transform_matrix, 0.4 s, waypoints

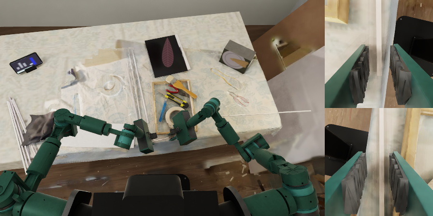R 329 -74 19, -12 48 -87, 97 23 -1, 23. L 307 35 14, 6 -25 -97, -97 -24 0, 22. Camera 2 -15 1155, 40 -1 -92, -1 -100 1
right matrix: -0.195 0.973 -0.122 0.329 0.844 0.230 0.484 -0.074 0.499 -0.008 -0.866 0.019; gripper: 0.023
left matrix: 0.230 -0.971 0.059 0.307 -0.938 -0.237 -0.251 0.035 0.258 0.003 -0.966 0.014; gripper: 0.022

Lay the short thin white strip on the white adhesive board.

right matrix: -0.201 0.972 -0.124 0.330 0.842 0.236 0.486 -0.074 0.501 -0.006 -0.865 0.017; gripper: 0.000
left matrix: 0.227 -0.972 0.060 0.307 -0.939 -0.235 -0.252 0.035 0.259 0.001 -0.966 0.014; gripper: 0.000
